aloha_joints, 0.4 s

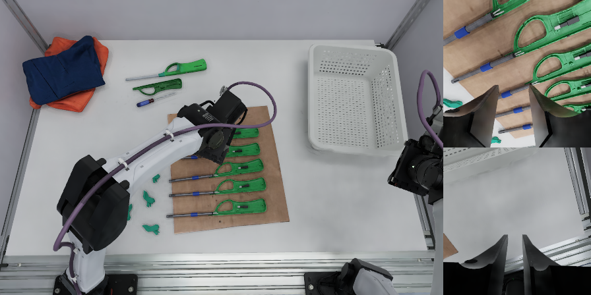R joints -22 65 62 -57 1 0, 226 -400 185, 45 -20 -87, -40 -92 0, 20. L joints -43 119 96 -51 -10 -16, 329 32 69, 30 -7 -95, -41 -91 -7, 34. Camera 10 10 870, 39 -2 -92, -1 -100 1
[-0.747, 2.076, 1.677, -0.892, -0.171, -0.280, 0.37, -0.390, 1.128, 1.079, -1.003, 0.011, 0.005, 0.22]

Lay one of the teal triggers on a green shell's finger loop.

[-0.751, 1.676, 1.152, -0.818, -0.008, 0.309, 0.41, -0.390, 1.128, 1.079, -1.003, 0.011, 0.005, 0.21]
